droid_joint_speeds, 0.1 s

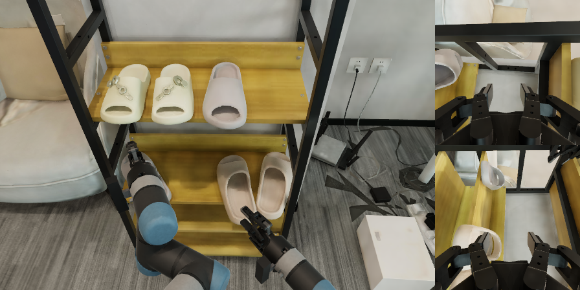R joints -193 -57 117 -236 -38 -93, 647 -62 584, 78 63 -4, 3 3 100, 57. L joints -206 -73 99 -187 -40 -107, 737 245 748, 88 41 -22, 18 12 98, 41. Camera 151 -9 1401, 69 3 -72, 4 -100 -1

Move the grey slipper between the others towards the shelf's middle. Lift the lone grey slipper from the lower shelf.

[0.02, 0.04, 0.05, -0.09, -0.15, 0.01, 0.33, 0.00, 0.09, -0.06, 0.17, 0.06, -0.20, 0.52]
